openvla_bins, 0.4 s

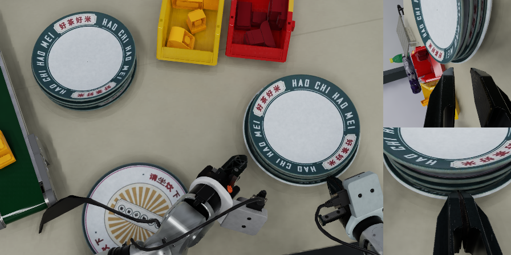R 235 91 890, -33 -59 74, 93 -35 13, 0. L 77 58 852, 54 -44 72, -33 68 65, 17. Camera 914, 0 -36 -93

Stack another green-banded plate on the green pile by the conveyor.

128 128 128 128 128 128 0 148 128 135 126 133 138 50
